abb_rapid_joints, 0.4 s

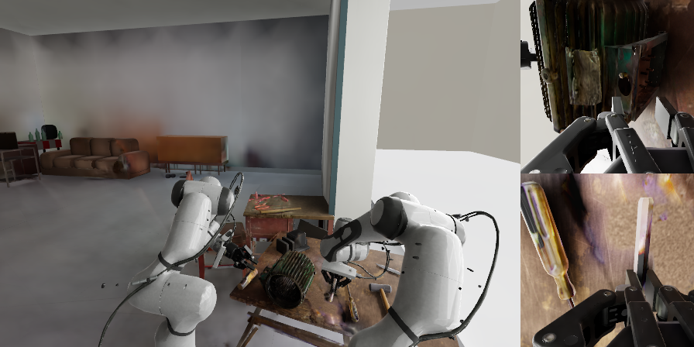R joints -9 35 32 -109 -21 142 31, 603 -56 77, 4 10 -99, -2 99 10, 13. L joints 9 38 18 -106 -68 92 60, 570 322 118, 9 -90 -42, 2 42 -91, 37. Camera -499 -203 840, 89 41 -22, 42 -91 0
T_ROB_R: MoveAbsJ [-8.8,35.4,31.5,-108.7,-20.9,142.4,30.9], vmax, fine, tool0;
T_ROB_R: g_MoveTo 13.1;
T_ROB_L: MoveAbsJ [9.2,37.9,17.7,-106.5,-68.5,91.8,60.4], vmax, fine, tool0;
T_ROB_L: g_MoveTo 37.5;

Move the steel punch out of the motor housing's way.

T_ROB_R: MoveAbsJ [-18.1,29.0,33.8,-115.8,-16.7,141.7,20.6], vmax, fine, tool0;
T_ROB_R: g_MoveTo 0.3;
T_ROB_L: g_MoveTo 37.7;
